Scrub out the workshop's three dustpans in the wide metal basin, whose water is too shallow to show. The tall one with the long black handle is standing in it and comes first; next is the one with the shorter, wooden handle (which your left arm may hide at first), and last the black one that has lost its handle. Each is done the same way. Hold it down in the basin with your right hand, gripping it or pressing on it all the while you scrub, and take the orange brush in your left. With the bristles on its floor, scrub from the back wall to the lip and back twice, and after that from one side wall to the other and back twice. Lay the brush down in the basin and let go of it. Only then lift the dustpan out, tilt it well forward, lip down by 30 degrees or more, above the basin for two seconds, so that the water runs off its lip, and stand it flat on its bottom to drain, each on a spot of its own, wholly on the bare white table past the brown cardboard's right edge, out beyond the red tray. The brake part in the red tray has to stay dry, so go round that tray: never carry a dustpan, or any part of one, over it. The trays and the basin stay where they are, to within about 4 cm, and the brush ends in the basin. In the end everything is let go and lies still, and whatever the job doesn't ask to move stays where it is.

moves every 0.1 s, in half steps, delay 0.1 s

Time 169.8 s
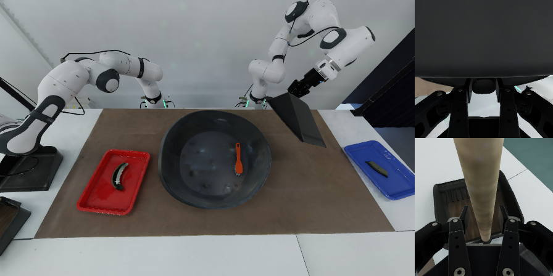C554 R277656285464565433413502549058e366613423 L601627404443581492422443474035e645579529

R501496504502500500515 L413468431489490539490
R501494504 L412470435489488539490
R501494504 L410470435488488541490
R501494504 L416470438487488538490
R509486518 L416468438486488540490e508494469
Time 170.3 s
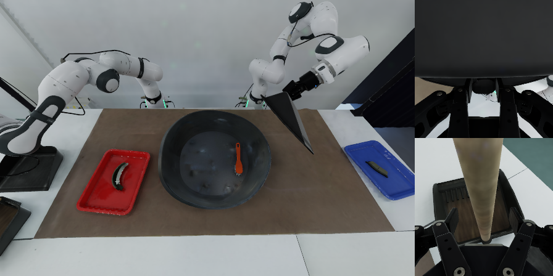C554 R277656285464565433413502549074e366611424 L585622393425565484440424473035e649580523

R516478534 L414466437484488542490e510494465
R523472543 L422468439485488538490
R536464560 L424472437485488538490
R548458572 L423472435485488538490
R551460577 L426472436485488536490
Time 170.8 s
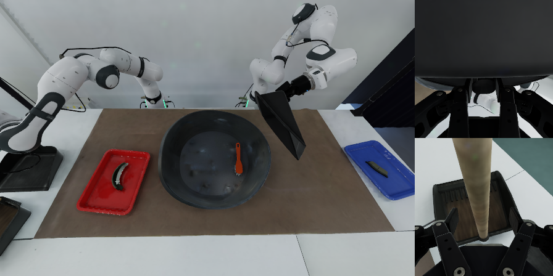C554 R279651290463563432413501550074e369604427 L570617385414544476461411475035e653580516

R551464579505498497500 L426472436485486536490
R547470576505498497500 L432472441485486536490
R542476569 L439472446486486534490
R536482556 L455474457487488528490
R529488540 L466474465487490524490e526518456
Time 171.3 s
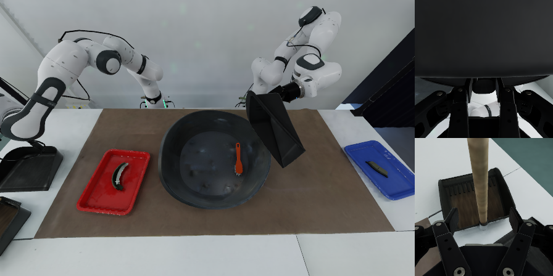C554 R283646299463564433413501549074e373593433 L557615377409529470477405478035e657581506

R524494527 L477470471488490522490e527520464
R517496519 L484468475488490520490
R514496515 L488470475488490518490
R512494512 L490470476489492516490
R512492512 L492472476489492516490
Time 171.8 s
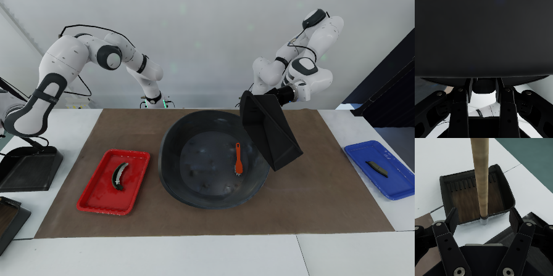C554 R285646301464565433413502549074e374590435 L551614374407520468486403479035e660583499

R512492510 L494470477491492517490
R510492510 L495470475491490515490
R508494510 L498470475490490512490
R506494509 L502470478490492510490
R506496509 L508472479490492508490
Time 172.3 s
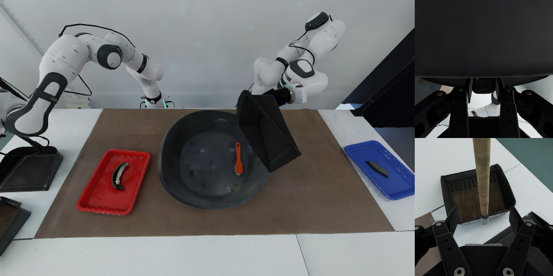C554 R285646301464565433413502549074e375589435 L548614373407516467491402480035e662585496

R506494509 L512472480490492508490
R506494509 L514474480491492506490
R504494509 L512474480491492506490
R504494509 L512474480493492507490
R504494509 L512474482493492507490
R504494509 L512474482493492507490
R506494509 L512474482493492507490
R505496507 L512474482493492507490
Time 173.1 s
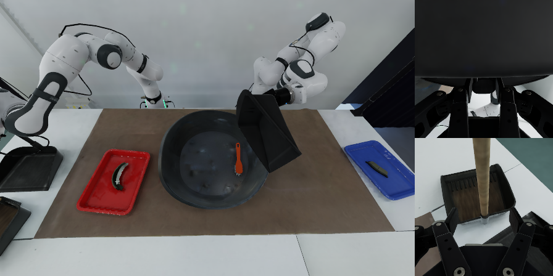C554 R286645302464565433413502549074e375589436 L549613373407515467492402480035e663586495

R505496507 L512474482493492507490
R503498505 L509478483493494505490
R504500503 L506484491493496503490
L501492496
L500496498
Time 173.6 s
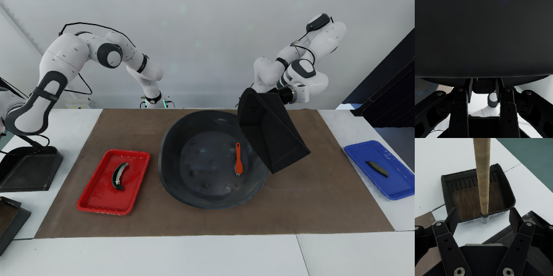C554 R286645302464565433413502549074e375589436 L550610371407512464495402483035e664587495

hold
hold
hold
hold
hold
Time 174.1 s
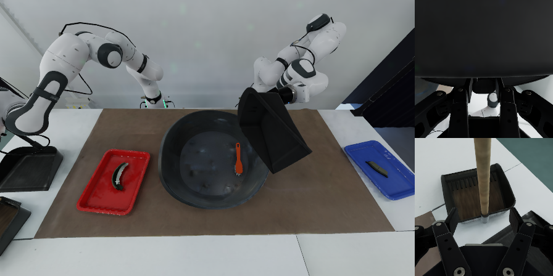C554 R286645302464565433413501549074e375588436 L550610371408511464495402483035e664587494

hold
hold
R509502498499502496500e502498500
R537506488497502485500e510496500
R580512476493504470500e520490502
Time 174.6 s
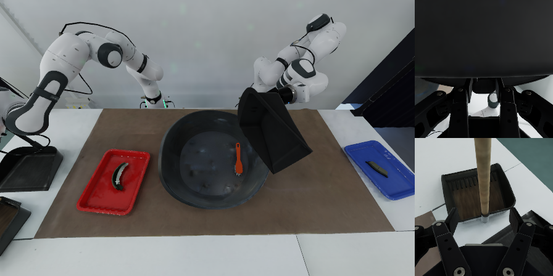C554 R287645302465565433413503549074e377588436 L550610370408511464494402483035e664587494

R637518462492506454500e534484504
R694522452492510435500e545476510
R749524451491512417500e556468516
R799522456494514403500e563464524
R722514476497510426500e545470521
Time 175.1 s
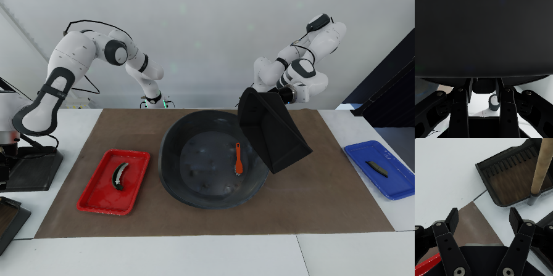C554 R323650292489570429424539551074e384585437 L550610370408511464494402484035e664587494

R749508487503510419500e546468527
R791502501510512404500e549466533
R729500506510508423500e536474527
R783488518518506414500e544470535
R830478541526506401500e549466542
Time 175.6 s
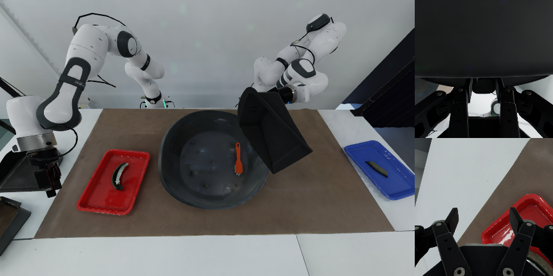C554 R379651290527568432459572556074e395579442 L550610370408511464494402484035e664587494

R757480539525504421500e536474535
R797464563532502414500e543470544
R830446594544500402500e543468553
R752454579537498423500e529474542
R777438608546494419500e531472551
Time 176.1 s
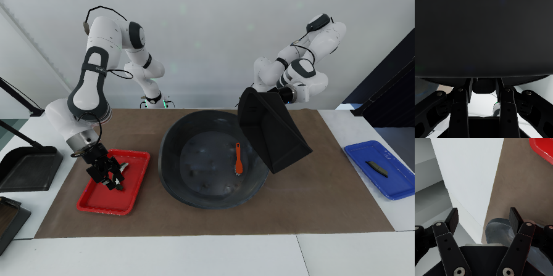C554 R439644302563555446500570571074e404574449 L550610370408511464494402484035e664587494

R794418638557490413500e530472556
R721434612547492431500e520478544
R735420637553488433500e521478551
R737402660562484428500e518476556
R674422626551486444500e510482543
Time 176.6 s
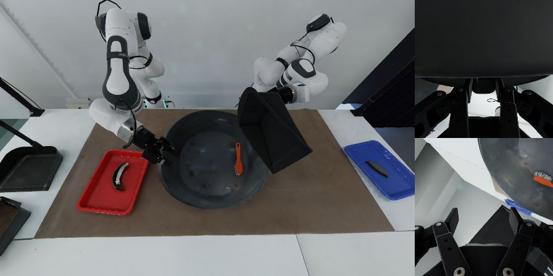C554 R488630327589532467520539590074e409570458 L550610370408511464494402484035e664587494

R675414644555482445500e510482547
R667402655559478444500e506482546
R670390672564474441500e505484550
R653394671563472447500e503484549
R621406650555474457500e500486543
